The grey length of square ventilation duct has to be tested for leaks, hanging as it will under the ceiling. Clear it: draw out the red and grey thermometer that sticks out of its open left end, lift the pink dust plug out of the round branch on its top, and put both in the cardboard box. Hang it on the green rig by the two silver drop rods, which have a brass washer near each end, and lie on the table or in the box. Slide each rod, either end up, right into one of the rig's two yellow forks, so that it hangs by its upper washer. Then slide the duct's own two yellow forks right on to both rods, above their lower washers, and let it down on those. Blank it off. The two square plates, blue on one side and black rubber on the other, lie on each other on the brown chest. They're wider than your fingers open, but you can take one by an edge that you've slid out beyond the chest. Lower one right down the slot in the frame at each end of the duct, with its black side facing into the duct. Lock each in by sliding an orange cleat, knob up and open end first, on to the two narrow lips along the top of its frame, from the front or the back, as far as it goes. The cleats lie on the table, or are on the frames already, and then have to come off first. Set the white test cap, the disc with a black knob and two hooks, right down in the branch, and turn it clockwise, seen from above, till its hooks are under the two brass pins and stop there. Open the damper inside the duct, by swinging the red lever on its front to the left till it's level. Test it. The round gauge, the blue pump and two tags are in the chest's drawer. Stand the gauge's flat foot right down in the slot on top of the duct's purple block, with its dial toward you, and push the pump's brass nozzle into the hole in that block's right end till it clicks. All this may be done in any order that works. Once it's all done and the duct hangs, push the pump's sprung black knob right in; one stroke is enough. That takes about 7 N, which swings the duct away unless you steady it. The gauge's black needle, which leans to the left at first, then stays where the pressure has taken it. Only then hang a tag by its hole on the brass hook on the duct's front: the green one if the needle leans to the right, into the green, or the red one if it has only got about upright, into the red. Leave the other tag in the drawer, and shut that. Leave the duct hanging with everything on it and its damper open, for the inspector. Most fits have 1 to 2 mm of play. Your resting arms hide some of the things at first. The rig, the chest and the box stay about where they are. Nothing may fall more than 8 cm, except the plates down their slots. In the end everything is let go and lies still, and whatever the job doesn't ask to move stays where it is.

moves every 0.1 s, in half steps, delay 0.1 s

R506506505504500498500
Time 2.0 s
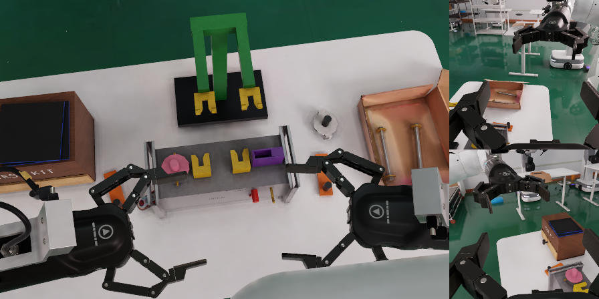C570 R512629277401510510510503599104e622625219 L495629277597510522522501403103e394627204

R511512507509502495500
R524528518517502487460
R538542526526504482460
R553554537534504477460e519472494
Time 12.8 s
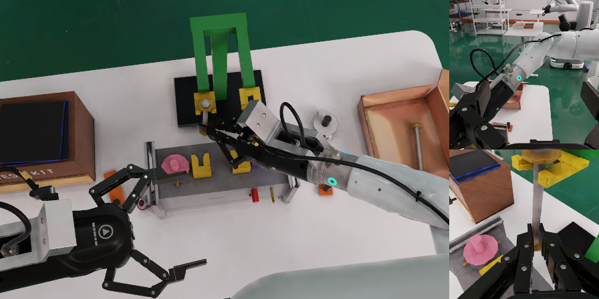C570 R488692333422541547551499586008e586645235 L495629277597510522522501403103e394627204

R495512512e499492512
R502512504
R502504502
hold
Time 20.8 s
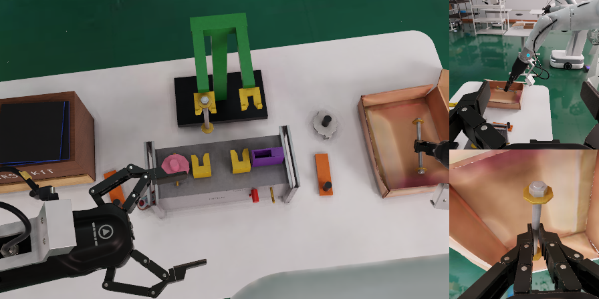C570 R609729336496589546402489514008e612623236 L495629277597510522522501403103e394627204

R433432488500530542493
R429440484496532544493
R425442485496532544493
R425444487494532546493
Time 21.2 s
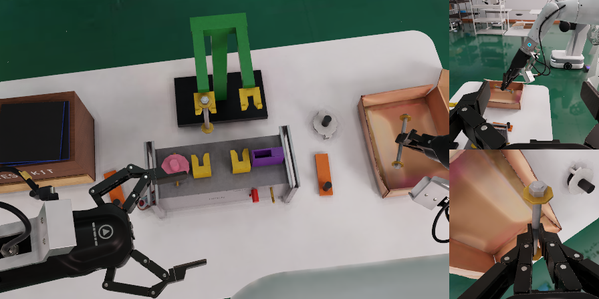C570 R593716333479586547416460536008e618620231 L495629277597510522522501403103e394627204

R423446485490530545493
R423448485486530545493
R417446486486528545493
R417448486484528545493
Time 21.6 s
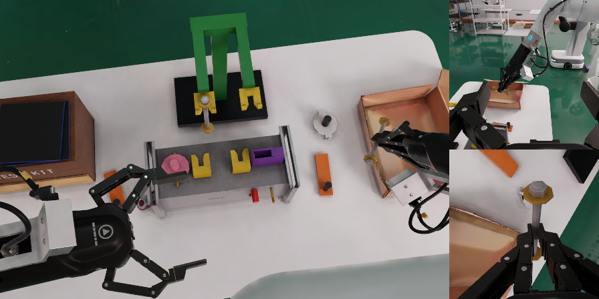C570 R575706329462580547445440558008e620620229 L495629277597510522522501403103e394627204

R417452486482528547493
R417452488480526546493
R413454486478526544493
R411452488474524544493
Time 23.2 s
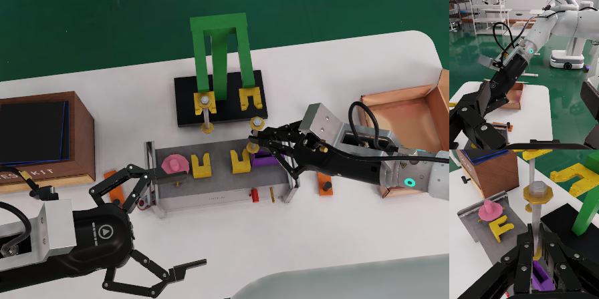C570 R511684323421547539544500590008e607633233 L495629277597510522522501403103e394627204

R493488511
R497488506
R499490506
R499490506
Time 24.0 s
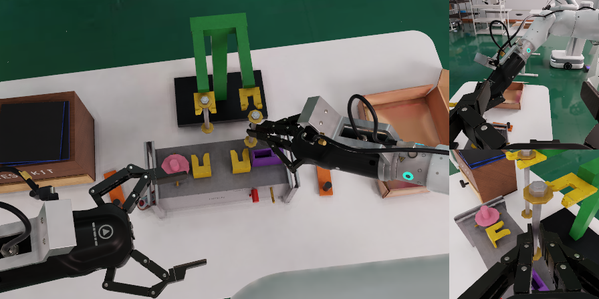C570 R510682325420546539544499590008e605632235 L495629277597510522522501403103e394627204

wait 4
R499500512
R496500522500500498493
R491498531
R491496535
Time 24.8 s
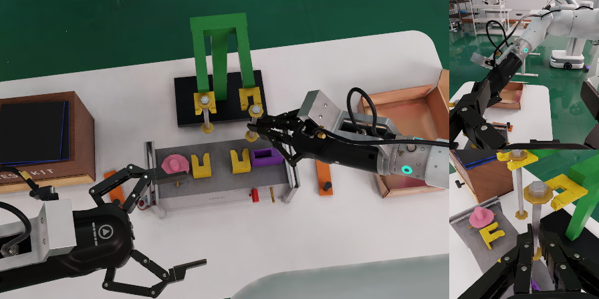C570 R511683329421546540545499590008e604631237 L495629277597510522522501403103e394627204

R491498537
R489498537
R494504528
R495512512
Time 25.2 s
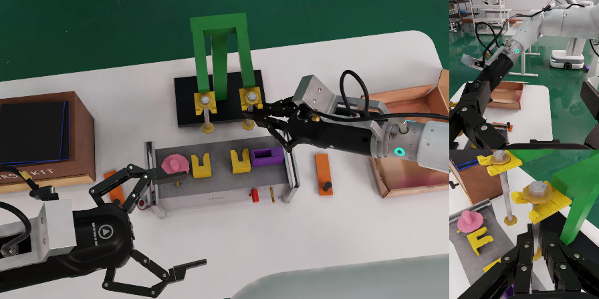C570 R510684335421546539544499590008e598629244 L495629277597510522522501403103e394627204

R498510502
hold
hold
hold
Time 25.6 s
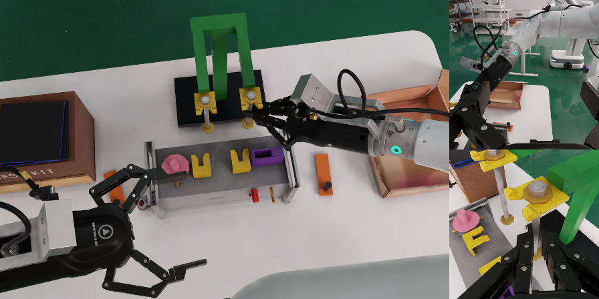C570 R509686336421546539544499590008e596629245 L495629277597510522522501403103e394626204

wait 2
R500498500500500500519 L494510503500500504500
R500498500500500500519 L487520507497498506500
R500498500500500500515 L473544514495496514460
L462566519494494522460
R509496495 L448584525491492529460e478460500
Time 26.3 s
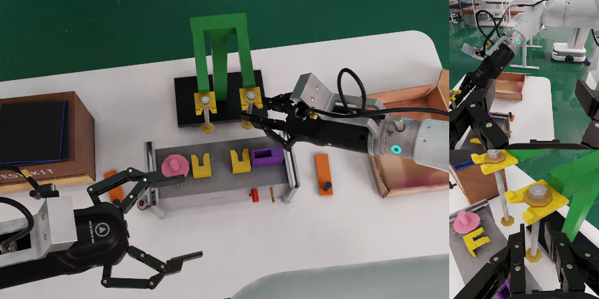C570 R509685336420546539544499590025e597629245 L492636279596517524524500403084e393624205

R517492491 L439596531489490533466e478456502
R536488483 L430600538491488537478
R549484474 L432598536491488537489
R560504461 L435598534491490537500
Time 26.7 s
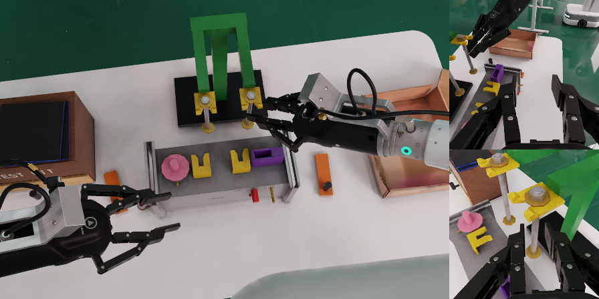C570 R512682334420545539544499590025e600629242 L480657285587542527531498405041e390618206

R565528452500502500500 L437598534491492537500
R570554436500502502500 L440596537491492537500
R571564428 L444596537491494535500
R562562435496502502500 L447596535489496535500
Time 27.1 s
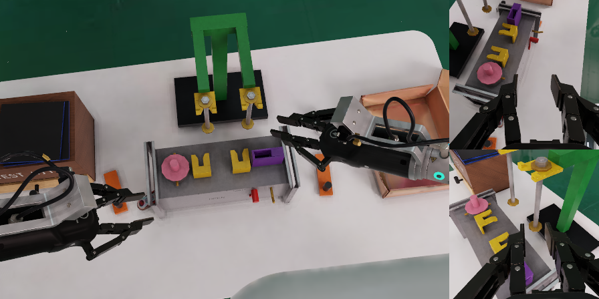C570 R526686324419543541544497590025e608632233 L464682291567569527538499407040e392614213

R551550448496500504500 L449598536487494535500e521488556
R533534465 L455598536489496533500e529490561
R520522478498500504500 L454598540489496533500
R509508491 L470600539487496531500
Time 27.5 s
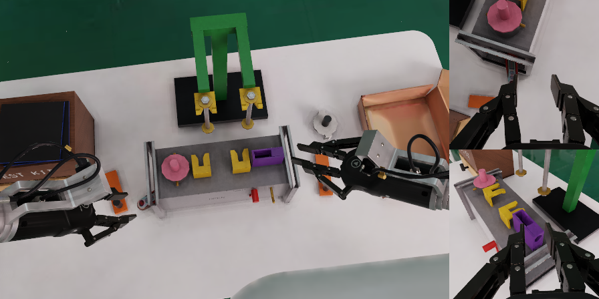C570 R533693317419542540544499590025e610634227 L453702296549584522542499409040e396613222

R503508494 L488598539490498527500
R496502496 L507584533492500519500
L518572524495500512500
L521548516
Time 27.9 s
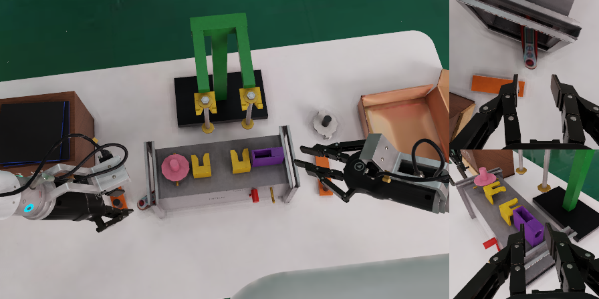C570 R534693316418541541544499590025e610634227 L449723304532593517545501411040e407616235

L516532505
L506516501
L502508500
hold
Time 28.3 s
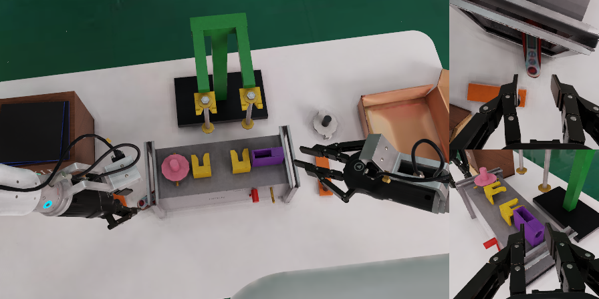C570 R534694316418541540544499590025e610634227 L451726304532593516544501410040e411618237

hold
hold
hold
L504510502500498500500
L508520503498494500500
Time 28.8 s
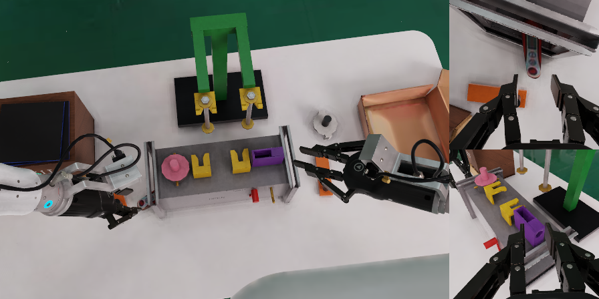C570 R533694316418541540544499590025e610634227 L451727305532593517545501411040e411619237

L514532503498492500500
L518540506500492500500
L520542504
L518542502498496500500
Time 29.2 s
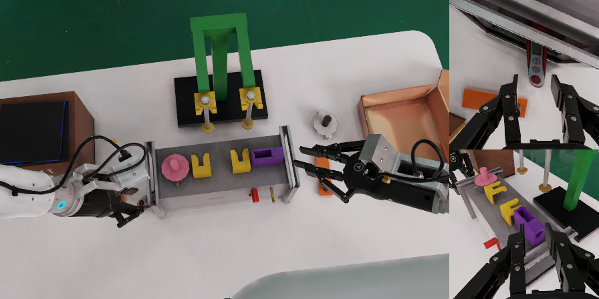C570 R533694316418541540544499590025e610634227 L454734306531593518550501413040e415622238

L516532503
L514524503
L508512503
L504504500
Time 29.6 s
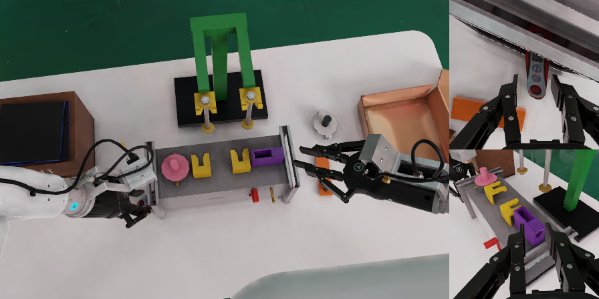C570 R533694316418541540544499590025e610634227 L456739307530594518551500414040e418624239

L502500500500500500460
L502500500500500500460
L502500500500500500473
L502500500500500500477
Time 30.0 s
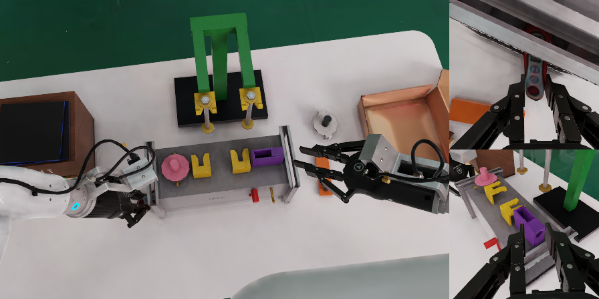C570 R533694316418541540544499590025e610634227 L456739307530594518551500414024e418624239

L502500500500500500477
L500500500500500500477
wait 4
R500498496504498498500 L498488498
R503496492510496497500 L494476497
R508494483523494494525 L477464490
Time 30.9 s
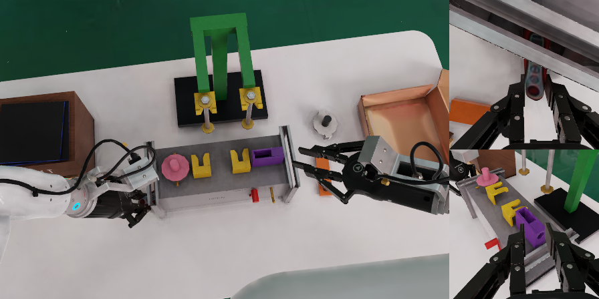C570 R533693315418540540542495591025e611635225 L456737306531594517550500414024e416623238

R514496473533494491525 L461456482500500502490
R518500455545490488517 L433462466497500506490
R519504443552488485505 L414470456495500510490
R514504439554488485500 L391470442493498513490
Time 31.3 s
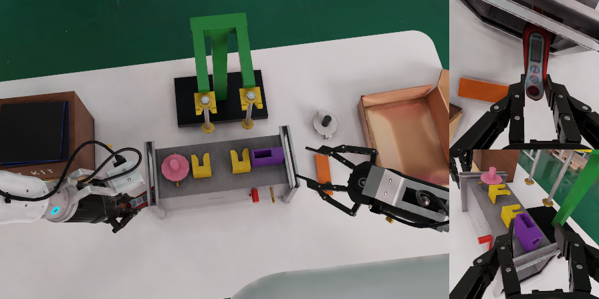C570 R534689310417533546534465587049e612639216 L448731302529594516550500413024e410620235

R510502439558488485500 L383466437493500515490
R502500438558490485500 L383466439493500513490
R497496440556492485500 L391468444493498511490
R493496445551492487500 L412472454495496508490
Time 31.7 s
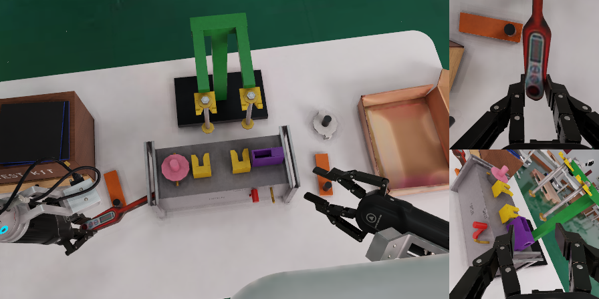C570 R537687300417521551519425563050e611644202 L427725289520597511549500413024e400614228

R490498453549494490500 L429474461498496504490
R486498473539496495500 L461466468503482492490
R479498486528496499500 L484458474508470481490
R480496502518498500500 L512454477507462470490
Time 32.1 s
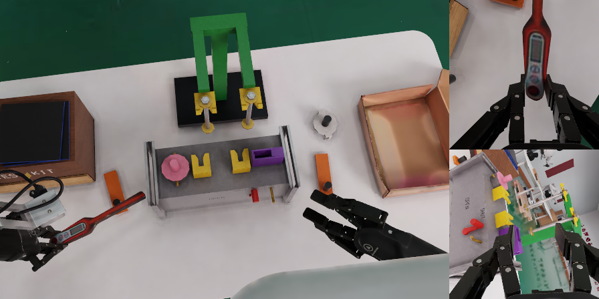C570 R534687292415509552509406532050e606649198 L418717283524596515558498419024e392610217

R479496510506498503500 L532454479505454462490
R487498509e503496512 L560456485502458460490
R495500506 L566464482494462459490
R507502507 L583466487490468457490
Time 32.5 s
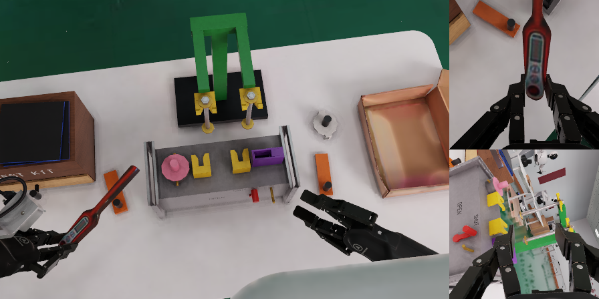C570 R531686293414506551510405529050e604650201 L428708281542587525576482437024e386609204

R506502505 L591470492490472459490
L597474495487476461490
L603474495483478460490
L607474498481480460490
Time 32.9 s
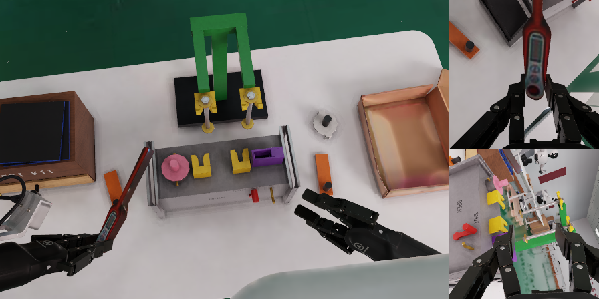C570 R532687293415507552510405529050e605649201 L448701280561574529577454456024e386611199

L610474500481482460490
L610474500479484462490
Re510494497 L612472500479484462490
Re512492497 L612472500477486462490
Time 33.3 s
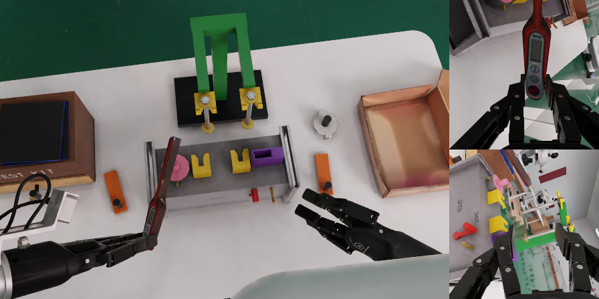C570 R531687294415507552510405529050e605649201 L470695280575559529565429475024e389617200

L615474498475488464490
L616474502475490464490
L616470504475490464490
L616474508471492465490
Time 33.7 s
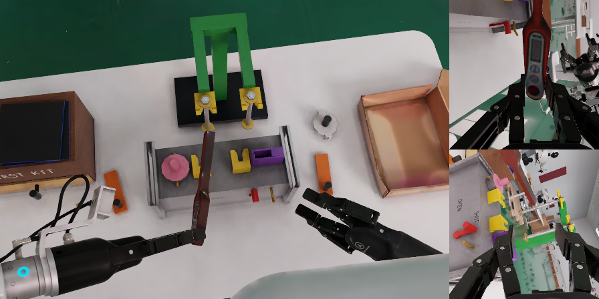C570 R532687294415507552510405529050e606648201 L495689281587541527543410498024e396627205

L615474512471494465490
L610472522473496465490
L606474524475496468490
L588478522478498474490
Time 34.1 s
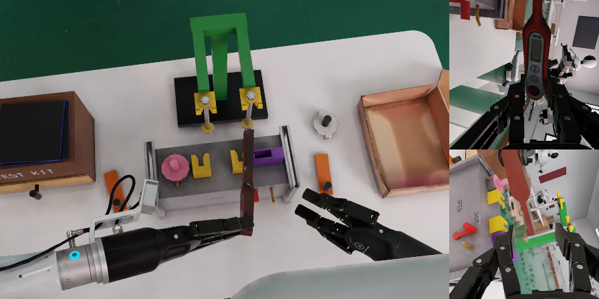C570 R532687294415507552510405529050e606648201 L513686284593527525524404517024e404636211

L573480517482500480490
L547484514489500487490
Re510494497 L532486507495500491490
Re510494497 L516492503
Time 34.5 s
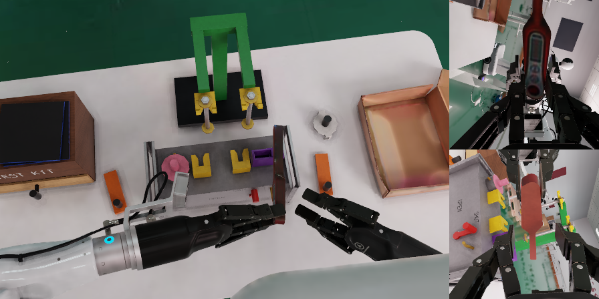C570 R531687294415507552510405529050e606648201 L525683288595519524512405528024e413641217

L506496503
hold
hold
L500496500
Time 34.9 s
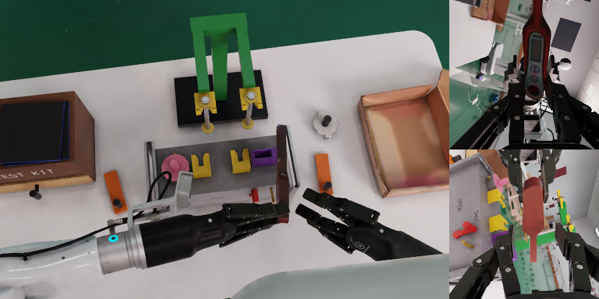C570 R532687294415507552510405529050e607648201 L526683288595518524511405529024e414641217

L500496500
hold
hold
hold
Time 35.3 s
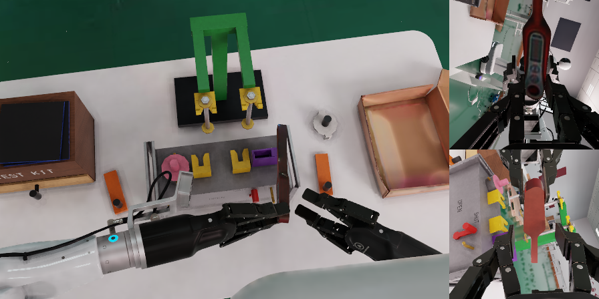C570 R532687294415507552510405529050e607648202 L526683288595518524511405528024e414641217

hold
R493500505
R487500513502498498500
R476498520
R470498525502496498500
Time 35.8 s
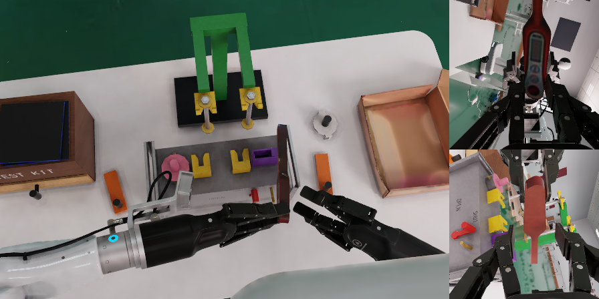C570 R530687295415507551509405529050e607648203 L526682288596518524511405528024e414641217

R466500521
R468500519
R473500512
R479500508
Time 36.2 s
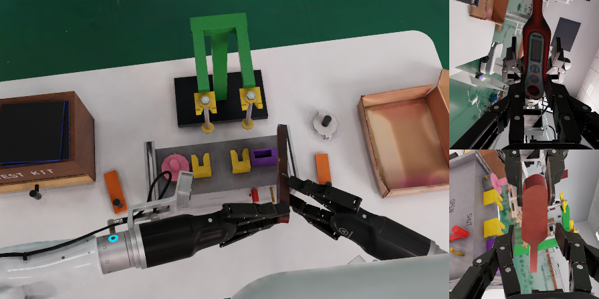C570 R525687300414508550508404528050e605648206 L526682288596518524511405528024e414641217

R488500503
R492500499
R496502498500500502460
R496502498500500502460
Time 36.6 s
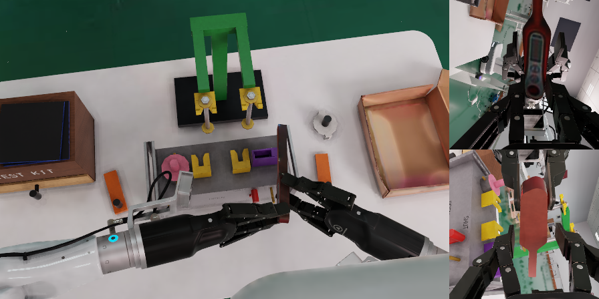C570 R523687301414507550508404527044e604649207 L526682288596518524511405528024e414641217

R496500498500498502461
R496498498500498500468
R496498500500500500468
R498500498500500500468
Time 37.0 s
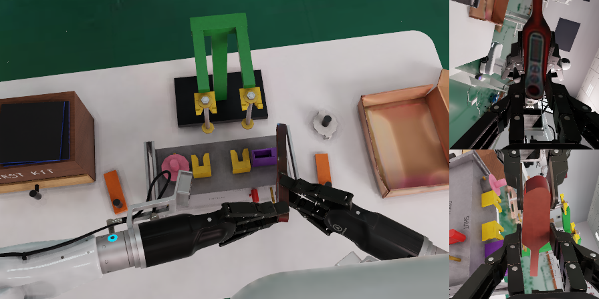C570 R523687301414507550508404528032e603649207 L526682288595518524511405528024e414641217

R498502496 L502502496
hold
hold
hold
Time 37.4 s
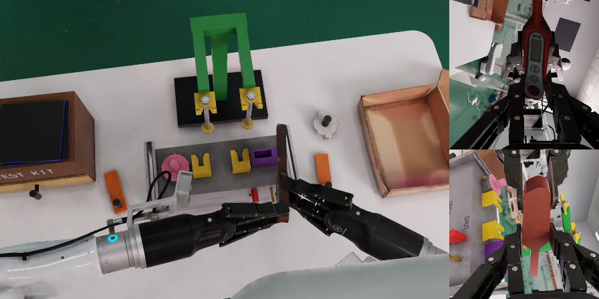C570 R523687301414507550508404528032e603649207 L526682288595518524511405528024e414641217

L502500500500502500520
L502500500500502500520
L502500500500500500517
R504502502 L498500502500500500505
R504500502 L496502502
